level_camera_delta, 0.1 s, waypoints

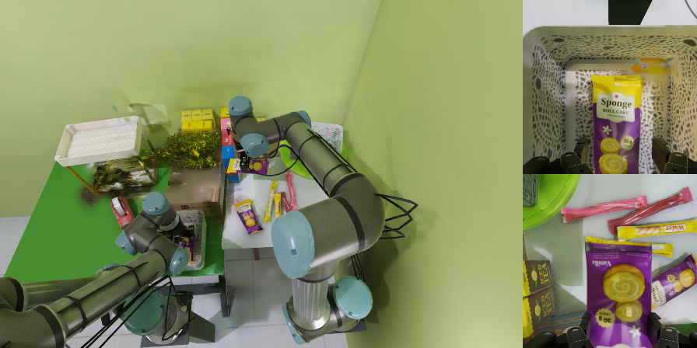R -78 880 640, 0 100 -1, -10 -1 -99, 59. L -345 1043 397, -1 100 0, -100 -1 -6, 69. Camera 1098, -2 83 56, 100 2 0

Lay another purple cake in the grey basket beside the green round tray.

R501475501500500500501 L500478501500499500511
